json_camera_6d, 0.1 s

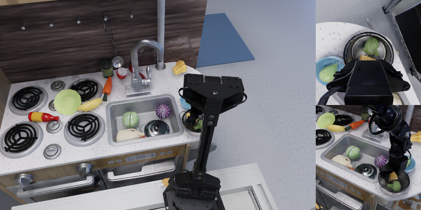R 118 43 821, 1 62 79, -31 75 -58, 39. Camera 711, 0 -62 -79
{"arm": {"position": [0.118, 0.043, 0.821], "rotation": [0.950, 0.238, -0.203, -0.313, 0.749, -0.583], "gripper": 0.039}}

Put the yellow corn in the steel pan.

{"arm": {"position": [0.118, 0.025, 0.798], "rotation": [0.948, 0.247, -0.203, -0.319, 0.746, -0.584], "gripper": 0.044}}
